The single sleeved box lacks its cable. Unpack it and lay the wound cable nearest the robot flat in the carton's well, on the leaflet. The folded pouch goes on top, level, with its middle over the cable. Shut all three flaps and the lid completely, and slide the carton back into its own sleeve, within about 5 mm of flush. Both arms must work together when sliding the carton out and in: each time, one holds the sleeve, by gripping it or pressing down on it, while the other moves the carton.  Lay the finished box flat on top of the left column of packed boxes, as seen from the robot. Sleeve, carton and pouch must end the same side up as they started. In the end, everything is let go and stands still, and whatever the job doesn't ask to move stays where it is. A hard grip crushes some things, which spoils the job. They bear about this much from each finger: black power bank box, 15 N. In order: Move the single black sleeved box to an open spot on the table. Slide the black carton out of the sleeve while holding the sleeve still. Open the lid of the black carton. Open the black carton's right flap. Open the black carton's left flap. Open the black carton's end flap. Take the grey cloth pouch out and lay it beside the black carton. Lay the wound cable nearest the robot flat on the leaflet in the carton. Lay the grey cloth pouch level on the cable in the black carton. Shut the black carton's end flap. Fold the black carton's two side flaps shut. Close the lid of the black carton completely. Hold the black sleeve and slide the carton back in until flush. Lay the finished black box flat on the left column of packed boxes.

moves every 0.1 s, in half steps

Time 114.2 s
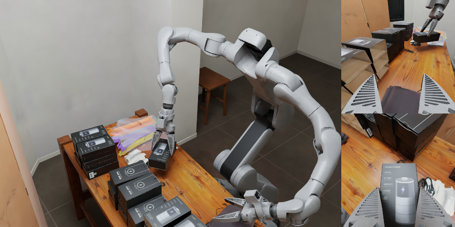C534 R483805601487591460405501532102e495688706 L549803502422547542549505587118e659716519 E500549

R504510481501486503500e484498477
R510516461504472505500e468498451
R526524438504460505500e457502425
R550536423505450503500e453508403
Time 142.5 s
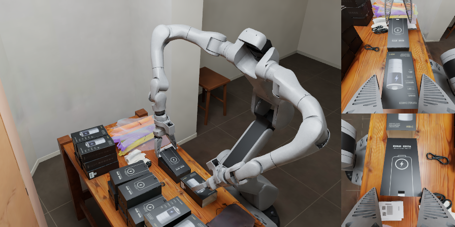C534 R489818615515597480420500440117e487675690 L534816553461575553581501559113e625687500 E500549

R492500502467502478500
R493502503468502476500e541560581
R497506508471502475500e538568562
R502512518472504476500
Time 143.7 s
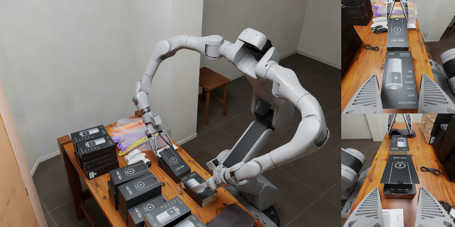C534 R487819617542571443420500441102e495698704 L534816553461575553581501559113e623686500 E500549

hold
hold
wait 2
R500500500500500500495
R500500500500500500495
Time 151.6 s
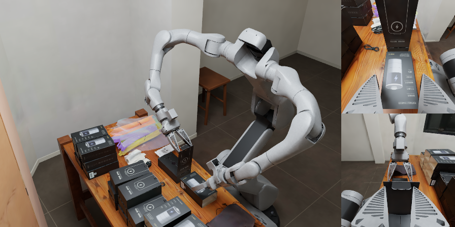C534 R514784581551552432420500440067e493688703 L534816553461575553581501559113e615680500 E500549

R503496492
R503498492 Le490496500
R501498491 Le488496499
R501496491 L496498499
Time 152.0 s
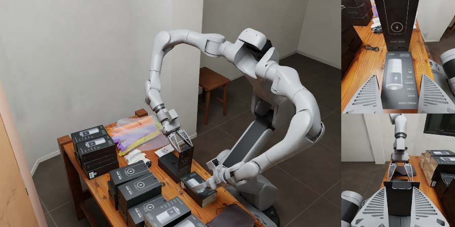C534 R515784580552551431420500440067e493689703 L534816553461575553581501559113e614679500 E500549

R503496492
R503496492497502498500
R503498492
R503498492e494496491
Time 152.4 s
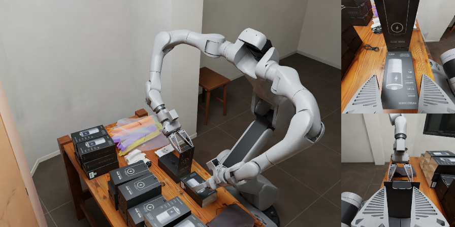C534 R516784580552550431420500440067e493689703 L534816553461575553581501559113e614679500 E500549

R500498493e494494491
R497496493
R496496495
R496496495
R496496495
R498496496
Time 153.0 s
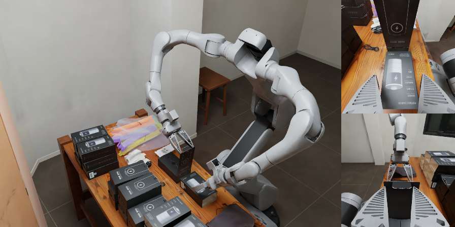C534 R516784579552550430420500440067e492688702 L534816553461575553581501559113e613679500 E500549

R497496498
hold
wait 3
R499506504502500501500e500500500
R498524513504502505500e504500508
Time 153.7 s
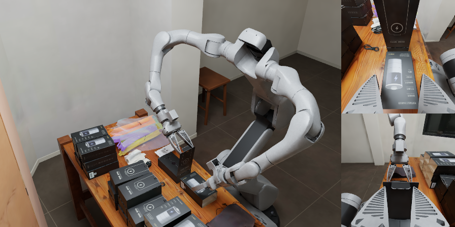C534 R516785579551550430419499441067e492688702 L534816553461575553581501559113e613679500 E500549

R494550527505502513500e509504516
R491570542508504520500e516506523
R488580550510506524500e522508532
R480582551507506529500e525510534
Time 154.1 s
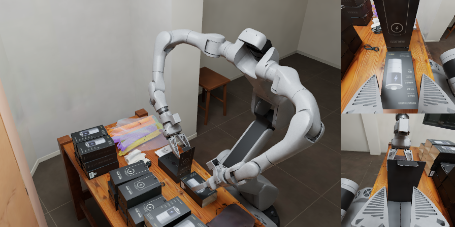C534 R513798587540561432419490443067e496689707 L534816553461575553581501559113e613679500 E500549

R473578550504506534500e529510536
R472570549501504537500e532512539
R470556540499504538500e535512538
R470540530494504537500e536512536
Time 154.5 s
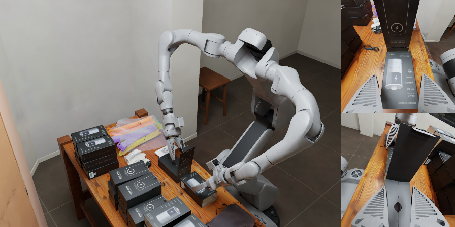C534 R506811596521569430423467445067e502691714 L534816553461575553581501559113e613679500 E500549

R472522520490504537500e537510535
R474506509488504535500e535508531
R479492503487502530500e532508527
R483484496488502525500e527506521
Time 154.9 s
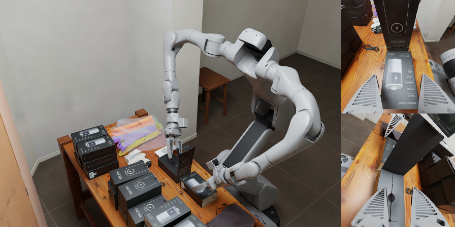C534 R501811597503565424432445450067e508693720 L534816553461575553581501559113e613679500 E500549

R487484494489502519500e520506516
R493488496494500513500e512504508
Re505502503
hold
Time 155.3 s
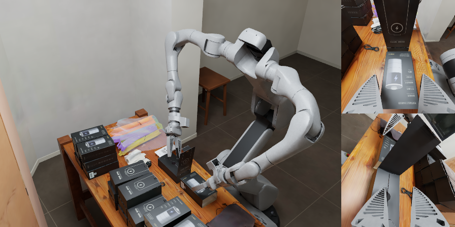C534 R500809597498562422436439453067e511693722 L534816553461575553581501559113e613679500 E500549

hold
hold
hold
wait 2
R494512498500500500494
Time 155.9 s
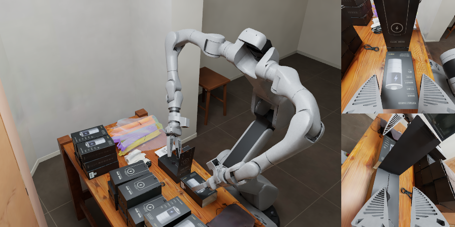C534 R499809596498562421437438453065e510694721 L534816553461575553581501559113e613679500 E500549

R492524497500500500494
R499526502501500498488
R503528502502500497488
R496528499501500498488
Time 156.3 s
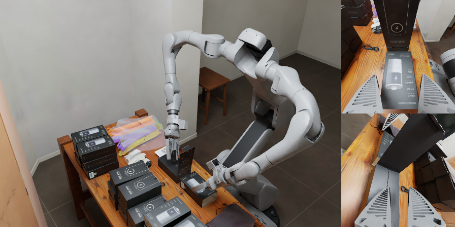C534 R497813596497562421437438453046e506694717 L534816553461575553581501559113e613679500 E500549

R499524502501500498488
R503520502499500497488
R501516498499500497492
R503518499
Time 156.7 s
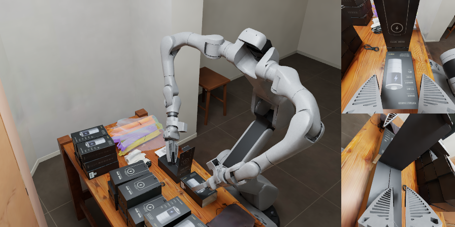C534 R496817596498562421437438453030e503696715 L534816553461575553581501559113e613679500 E500549

R501516498
R500514500
R502512501
R501510498
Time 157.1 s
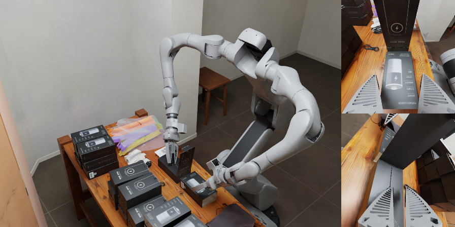C534 R496819595498562421437438453030e502697713 L534816553461575553581501559113e613679500 E500549

R501508498
R498506499
R495504497
R495500494
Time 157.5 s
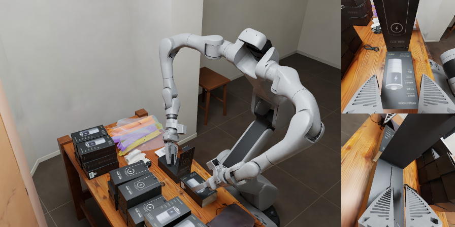C534 R496820595498562421437438453030e501697712 L534816553461575553581501559113e613679500 E500549

R496498495
R495498497
R493496496
R493494496
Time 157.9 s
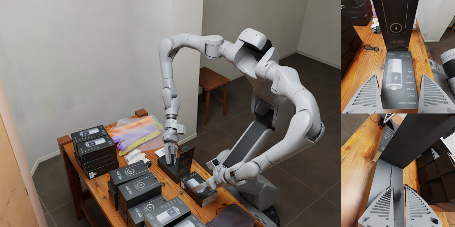C534 R495820595498562422437439453030e501697712 L534816553461575553581501559113e613679500 E500549

R493494493
R493494493
R495494494
R495494494
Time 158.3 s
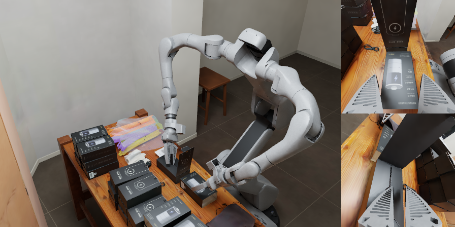C534 R494819594498562422437439453030e501697712 L534816553461575553581501559113e613679500 E500549

R496492495
R496492495
R496492495
R498494496
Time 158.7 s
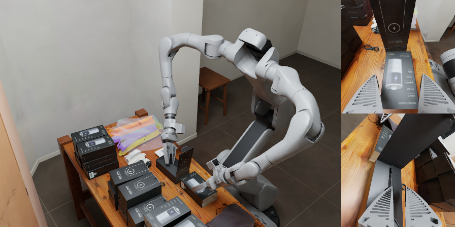C534 R493818593498562422437438453030e501696712 L534816553461575553581501559113e613679500 E500549

R498494496
R498494496
R498494496
R498494496
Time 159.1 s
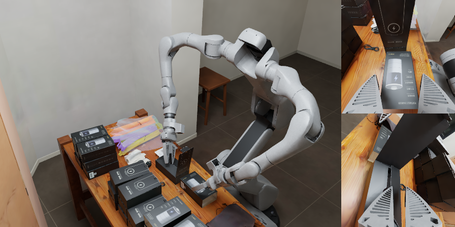C534 R493817593498562422437438453030e501696712 L534816553461575553581501559113e613679500 E500549

R499494497
R499494497
R500496500
R508498503
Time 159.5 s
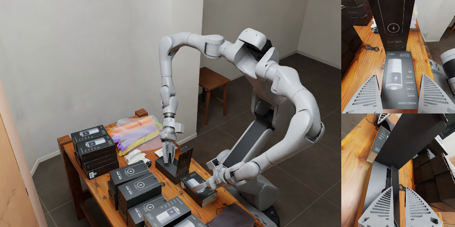C534 R492815592498562421437438453030e501695713 L534816553461575553581501559113e613679500 E500549

R518498505
R520500506
R515500506
R511500505
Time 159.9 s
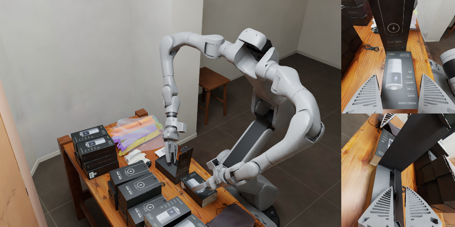C534 R496815593498562421437439453030e502695714 L534816553461575553581501559113e613679500 E500549

R510502500
R508504496
R511504495
R512504493
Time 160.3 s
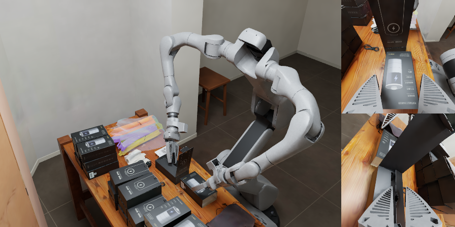C534 R497815593498562421437438453030e502696714 L534816553461575553581501559113e613679500 E500549

R509504494
R508504496
R506504495
R506504495
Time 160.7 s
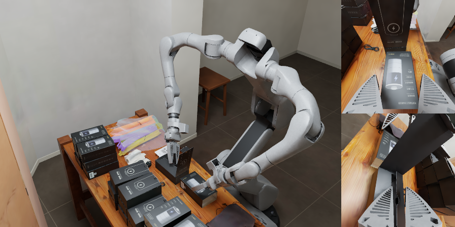C534 R498816592498562421437438453030e501696713 L534816553461575553581501559113e613679500 E500549

R508504496
R507502497
R505502496
R505502496
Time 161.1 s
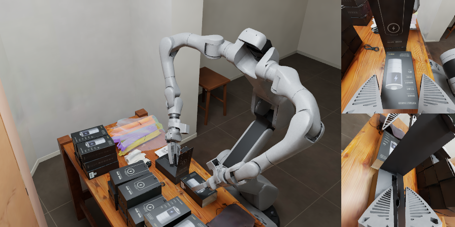C534 R499816591498562421437438453030e501696712 L534816553461575553581501559113e613679500 E500549

R505504496
R505504496
R505504496
R505502496
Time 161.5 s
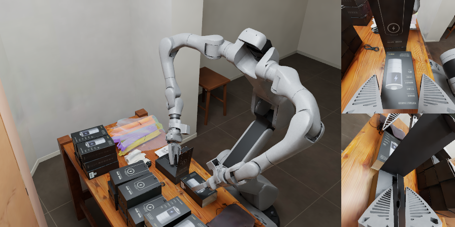C534 R500816590498562421437438453030e500697712 L534816553461575553581501559113e613679500 E500549

R505502496
R505502496
R504502498
R503502499
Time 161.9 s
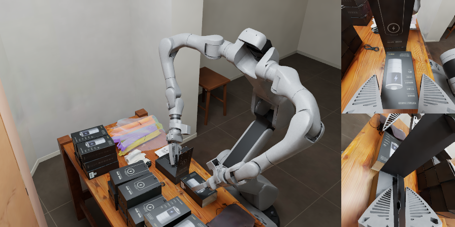C534 R501817590498562421437438453030e500697711 L534816553461575553581501559113e613679500 E500549

hold
hold
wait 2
R501504496500494500500
R498508492500488500500
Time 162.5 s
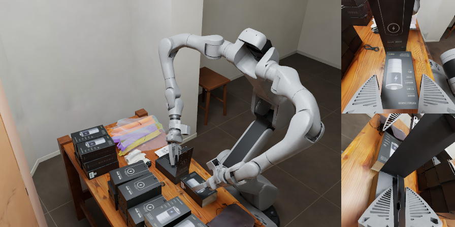C534 R501817589500562421438439452030e499697710 L534816553461575553581501559113e613679500 E500549

R493506488500492500500
R487504487
R486500488
R488496489
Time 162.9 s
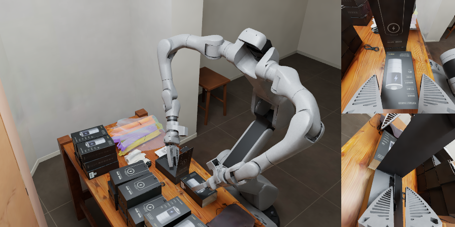C534 R498817587502562421439439450030e498697708 L534816553461575553581501559113e613679500 E500549

R488492489
R485488487
R485484490
R485480490
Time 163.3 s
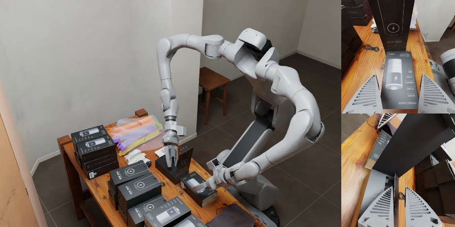C534 R496815585502562422439439450030e497697707 L534816553461575553581501559113e613679500 E500549

R485480487
R485482487
R484486484
R484488484
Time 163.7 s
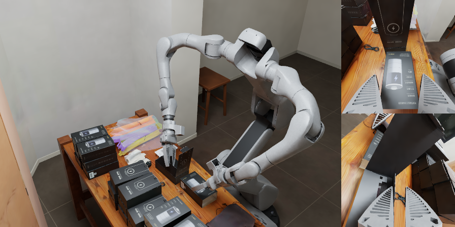C534 R493813582502562422439439450030e496696707 L534816553461575553581501559113e613679500 E500549

R486494488
R487496491
R488498492
R490500493
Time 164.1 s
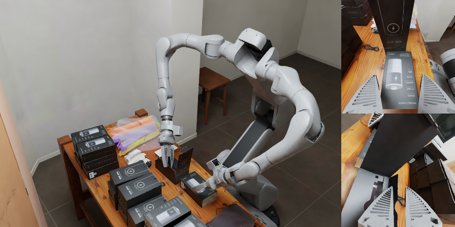C534 R491812580502562421439438450030e496695706 L534816553461575553581501559113e613679500 E500549

R500492500
R510484510
R514478515
R508480510
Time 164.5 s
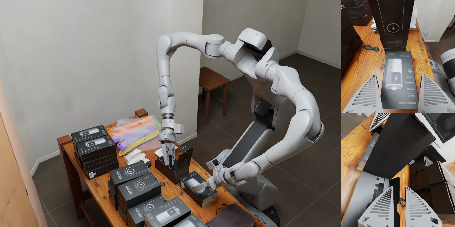C534 R493809582502562421438439450030e497694707 L534816553461575553581501559113e613679500 E500549

R504488508511498491500e497478501
R507496512522498479500e486472488
R504488505523500477500
R503490507523500477500
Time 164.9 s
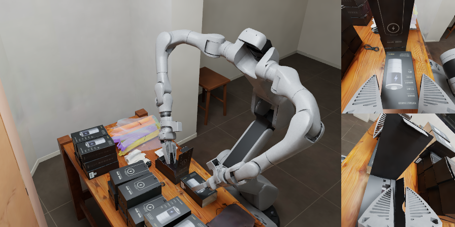C534 R496809585512572431430457443030e495690706 L534816553461575553581501559113e613679500 E500549

R501490506525498478500
R502492508526498476500
R502494508526500476505
R503496509526500476505
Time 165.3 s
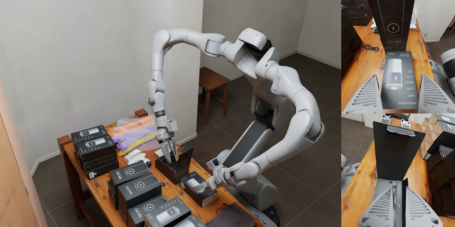C534 R498808587527579445424482437032e490686698 L534816553461575553581501559113e613679500 E500549

R504496512526498476500
R502498511526498476500
R505500513526500476500
R507502514526500476500
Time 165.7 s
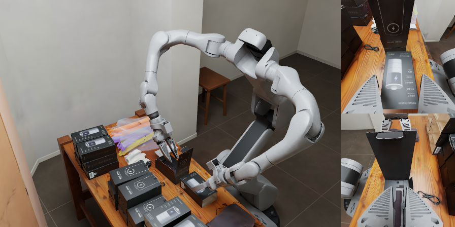C534 R499806589542582460424508436034e486685688 L534816553461575553581501559113e613679500 E500549

R507502514527500475505
R507502514527500475505
R510502514527500475500
R510502514527498475500
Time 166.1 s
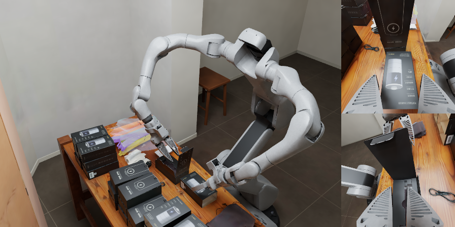C534 R501805591557578475427534440038e483688676 L534816553461575553581501559113e613679500 E500549

R507512512516498487500
R503522507
R504520505
R501518506
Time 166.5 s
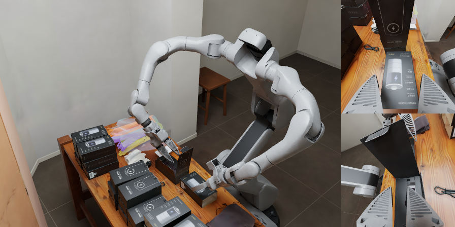C534 R503808592560577479429539442038e483691671 L534816553461575553581501559113e613679500 E500549

R499514504
R498514503
R498514503
R499512504
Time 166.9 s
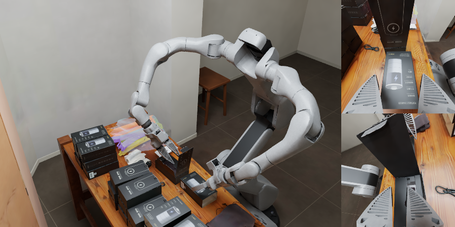C534 R503810592560577479429539442038e483693671 L534816553461575553581501559113e613679500 E500549

R499510504
R498510503
R498510503
R498508503
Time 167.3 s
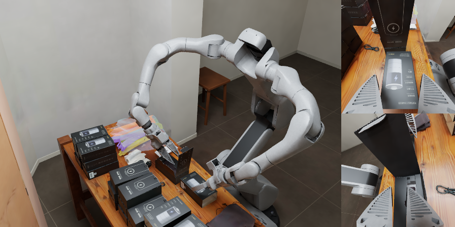C534 R503812593560577479429539442038e483694671 L534816553461575553581501559113e613679500 E500549

R499508502
R496508502
R496506502
R499506502
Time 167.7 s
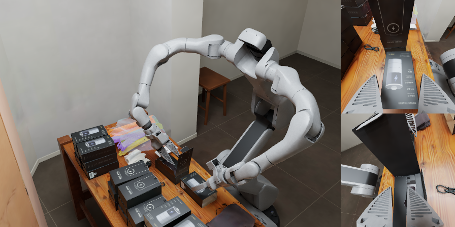C534 R503813593560577479429539442038e483694671 L534816553461575553581501559113e613679500 E500549

R499506502
R498508503
R496508502
R497508501
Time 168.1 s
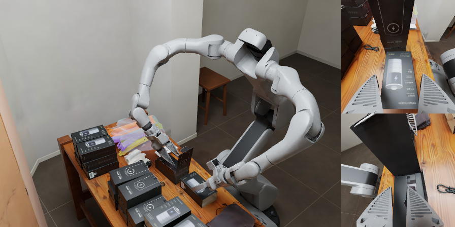C534 R504814593560577479429539442038e483695671 L534816553461575553581501559113e613679500 E500549

R497506501
R499506502
R496504502
R496502502
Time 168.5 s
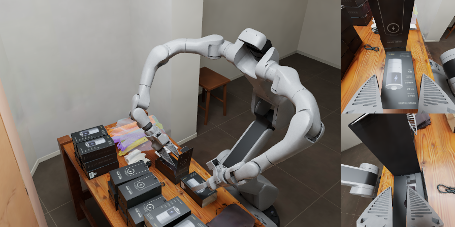C534 R504815593560577479429539442038e484695670 L534816553461575553581501559113e613679500 E500549

hold
hold
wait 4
R500512500
R500524500
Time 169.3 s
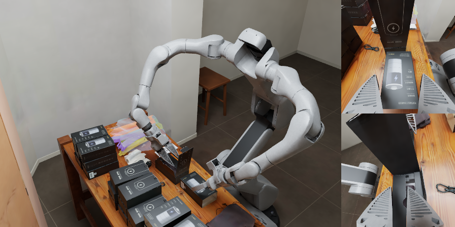C534 R503816593560577479429539441038e484696670 L534816553461575553581501559113e613679500 E500549

R504530501
R506526502
R504520501
R502518501
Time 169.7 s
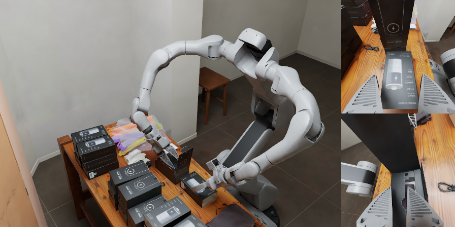C534 R504821594560577479429539441038e484699669 L534816553461575553581501559113e613679500 E500549

R503518502
R508512506
R512504508
R510494507
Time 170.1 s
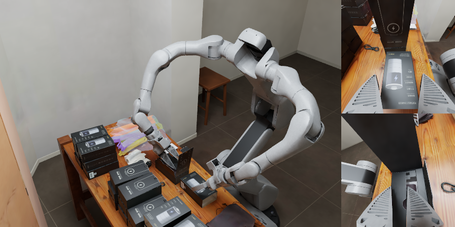C534 R506822594560577479429539441038e485700670 L534816553461575553581501559113e613679500 E500549

R503488507
R499486504
R498486506
R500486507
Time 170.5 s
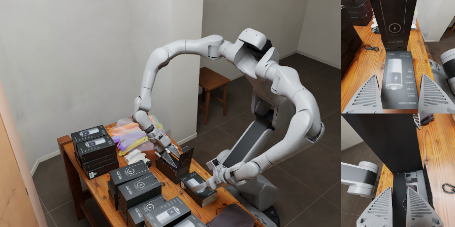C534 R506819595560577478429539441038e484698671 L534816553461575553581501559113e613679500 E500549

R502486508
R503486509
R503486509
R507482512
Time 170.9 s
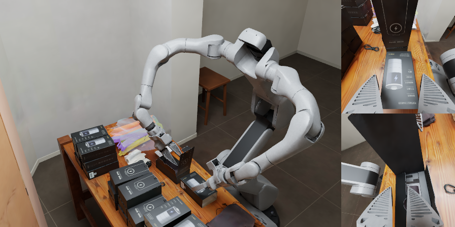C534 R508816596560577479429539441038e484695673 L534816553461575553581501559113e613679500 E500549

R510480514
R508482513
R510484514
R513484516
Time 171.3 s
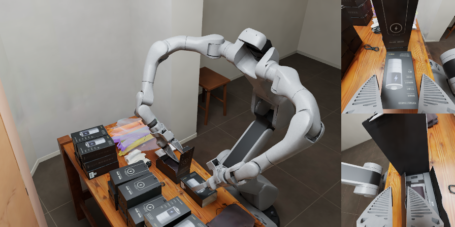C534 R511813598560577479429539441038e484691677 L534816553461575553581501559113e613679500 E500549

R510488514
R510492514
R516494518
R513496513
